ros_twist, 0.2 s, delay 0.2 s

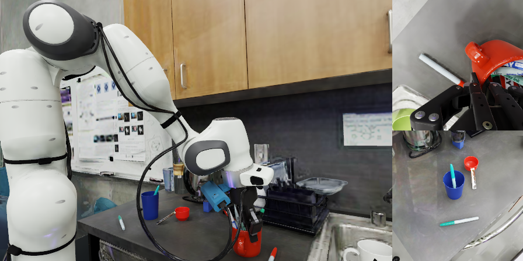R 400 -296 63, 22 -7 -97, 68 73 10, 10. Camera -180 -543 372, 81 59 -1, 59 -81 -5

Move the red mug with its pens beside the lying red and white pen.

twist: {linear: {x: -0.009, y: 0.003, z: 0.037}, angular: {x: 0.00, y: -0.01, z: 0.00}}
gripper: {position: 0.028}
